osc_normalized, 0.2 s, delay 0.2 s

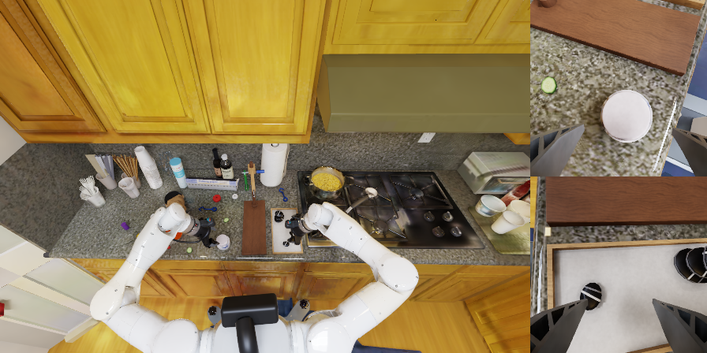R 466 -178 74, 23 37 -90, 97 -18 18, 58. L 461 182 97, 13 -45 -88, -96 -29 1, 77. Camera -87 -37 1111, 67 -4 -74, -6 -100 -1

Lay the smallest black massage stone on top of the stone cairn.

[-0.082, -0.025, -0.023, 0.113, 0.037, -0.221, -0.48, 0.000, 0.000, 0.000, 0.000, 0.000, 0.000, -1.00]
